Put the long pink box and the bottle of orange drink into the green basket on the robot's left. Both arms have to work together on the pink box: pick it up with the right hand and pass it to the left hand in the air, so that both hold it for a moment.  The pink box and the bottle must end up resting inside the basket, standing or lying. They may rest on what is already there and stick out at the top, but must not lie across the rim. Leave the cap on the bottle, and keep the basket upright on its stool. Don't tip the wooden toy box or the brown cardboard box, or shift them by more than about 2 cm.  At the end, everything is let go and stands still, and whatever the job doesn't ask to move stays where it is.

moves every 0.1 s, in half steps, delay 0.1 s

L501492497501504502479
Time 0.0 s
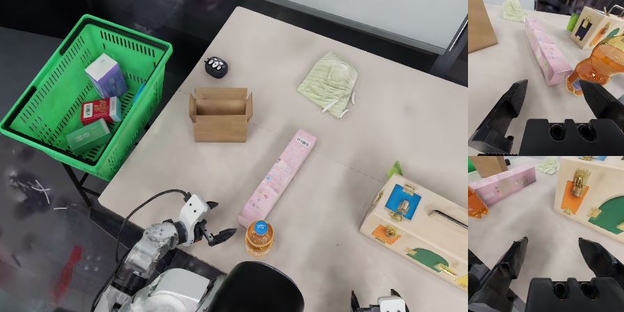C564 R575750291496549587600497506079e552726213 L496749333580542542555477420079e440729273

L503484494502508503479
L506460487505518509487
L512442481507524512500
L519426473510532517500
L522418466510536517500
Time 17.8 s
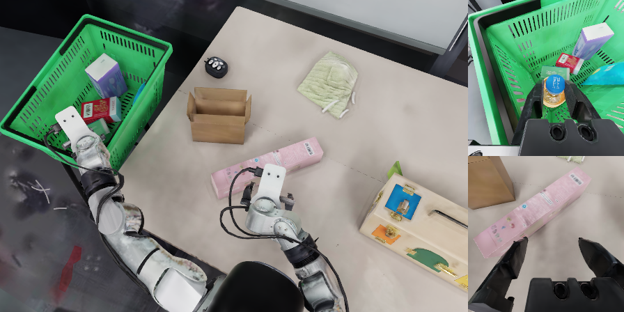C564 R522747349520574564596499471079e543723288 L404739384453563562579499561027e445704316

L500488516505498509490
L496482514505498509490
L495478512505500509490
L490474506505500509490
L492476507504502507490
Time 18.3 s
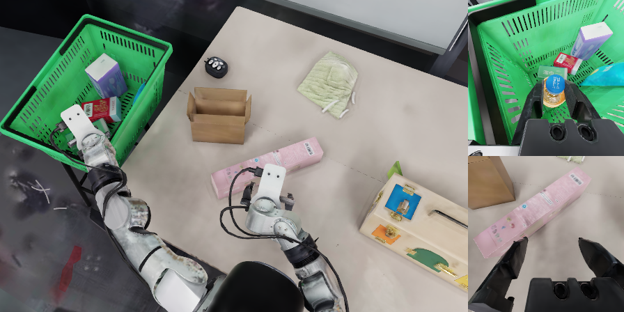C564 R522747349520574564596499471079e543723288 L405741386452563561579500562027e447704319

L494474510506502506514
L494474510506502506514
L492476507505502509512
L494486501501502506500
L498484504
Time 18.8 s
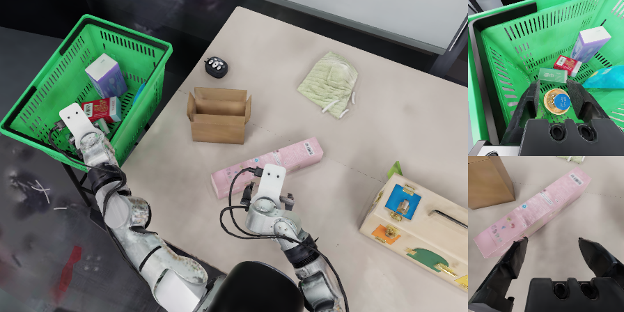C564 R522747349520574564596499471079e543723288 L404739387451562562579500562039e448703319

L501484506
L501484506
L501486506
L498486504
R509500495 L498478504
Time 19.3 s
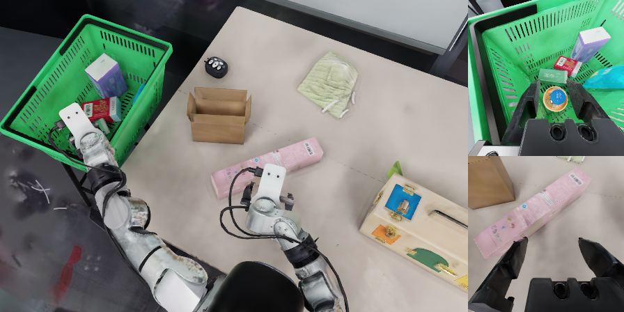C564 R522747349520574564596499471079e544723287 L404739387451561562579500562039e447703318

R517500490503498501500 L498470504
R541498474503492501500 L502446503503504505500
R557496463504488500500 L506428503505506509500
R557492458505486501500 L520412507512512509500
R549490460506486503500 L537408511517518509500
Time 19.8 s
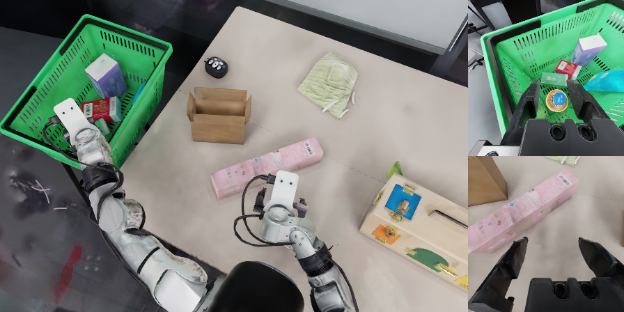C564 R530747345519572567597498474079e551726283 L403732386450559563579502561039e445702316

R536492470505488504500 L539418515517518506500
R543494466504488502500 L552420518521526504500
R551494461504488502500 L559426514522532506500
R565494456505486501500 L568436514522542506500
R562490455506484503500 L581438520523548500500
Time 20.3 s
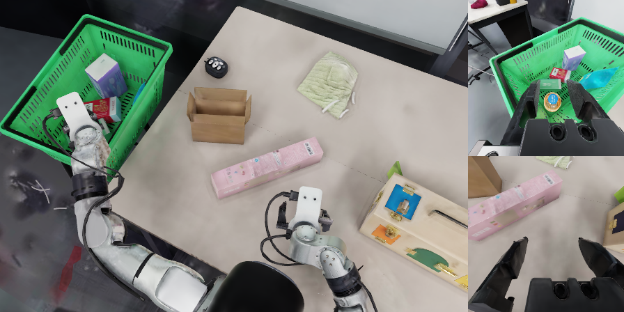C564 R542746337514569571598499482079e562728274 L409721386456551574587504549039e438700308

R562490455506486503500e544500433 L582448518520550498500
R562488455506486503500e539496431 L580460511515550498500
R566488458506486503500 L579468501513548499500
R577488458508488498500 L579470493512550500500
R563490466507490500500 L582470483513550502500
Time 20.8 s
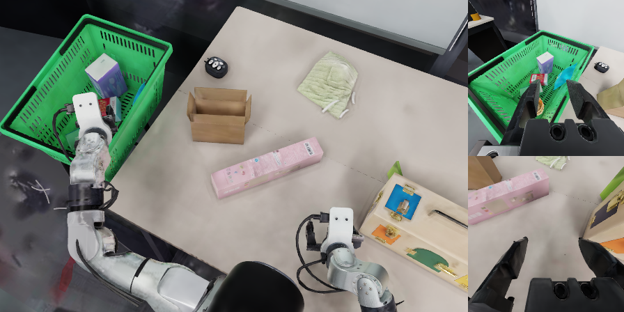C564 R555745327504566575600501494079e572727259 L424715387486544589599498517039e434700302

R551490473507494500500 L583468480513550502500
R531492486 L584476474511550503500
R523494491 L583480475509550504500
R512496497 L579496473505548504500
R514500496 L576506472502548503500
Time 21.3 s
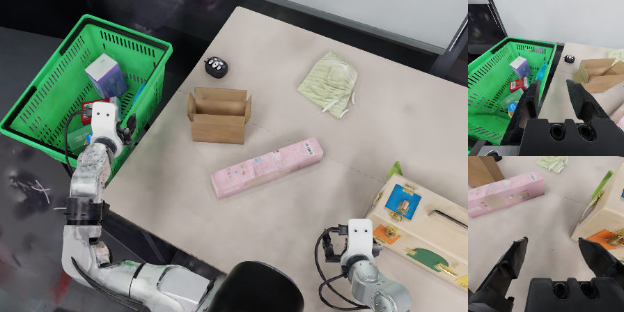C564 R561743323499564577600501500079e576724250 L440714381518540590598499481039e432703297

R512502497 L572524472498548504500
R512502497 L569536472494548506500
R512502497 L567546473491548508500
R511502496 L566550471491546508500
R511502496 L565554472492546509500
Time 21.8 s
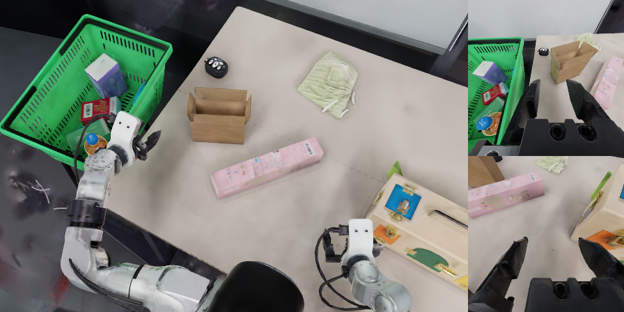C564 R562743323499563577600501500079e576724250 L455721375546545577586499449039e432703296

R511502496 L561556474492546509500
R512500497 L558560476493548511500
R512500497 L551564475493546511500
R512502497 L544568477493542511500
R512502497 L538564478493536511500
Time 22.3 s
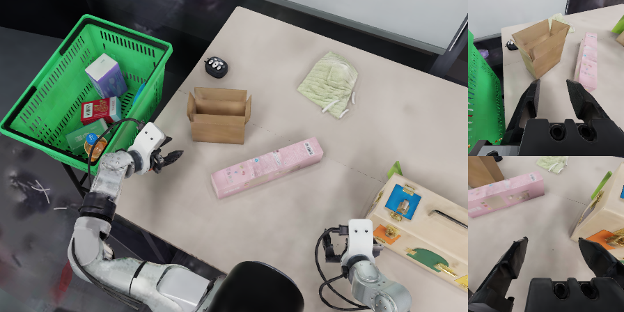C564 R561743323499563577600501500079e576724250 L467734370566552555564500423039e434704300

R512500497 L528552481493530511500
R512500497 L521544484493524508500
R512502497 L518536487495520507500
R512500497 L515528489497516506500
R512500497 L511522491499514505500
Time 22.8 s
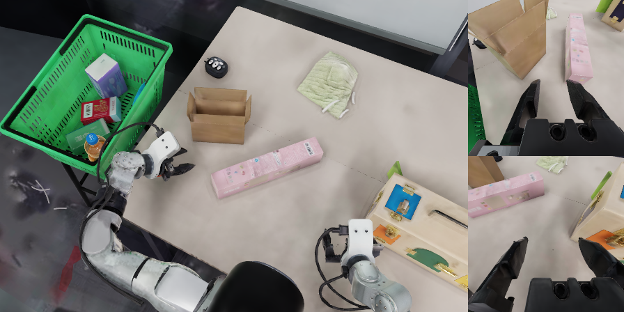C564 R561743323499563577600501500079e576724250 L473744367572558539548499412039e437708305

R512502497 L510516494498512504500
R512502497 L510508497499508503500
R512500497 L508506498499508503500
R512500497 L510508497501510502500
R512500497 L512508497501510502500
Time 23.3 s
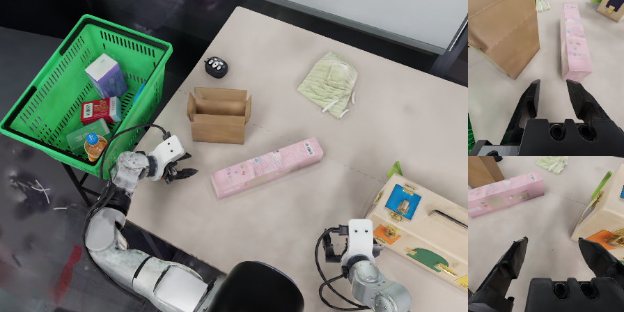C564 R561743323499563577600501500079e576724250 L475747366573560533542499409039e438710306

R512500497 L508506498501508502500
R512502497 L504500500
R508502498 L503494501
R505502497 L503492501
R505502497 L504492502
